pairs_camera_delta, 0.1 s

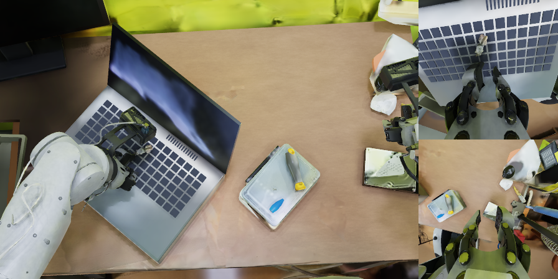R 339 -31 949, -16 -17 97, 95 -29 10, 33. L -163 64 1060, 25 7 97, 71 66 -23, 17. Camera 1085, 0 -33 -94

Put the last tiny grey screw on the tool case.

R: position x=+0 y=+0 z=+0 grip=+1 | L: position x=+0 y=+1 z=+1 rotation rx=+0.0 ry=+0.2 rz=+0.5 grip=-17
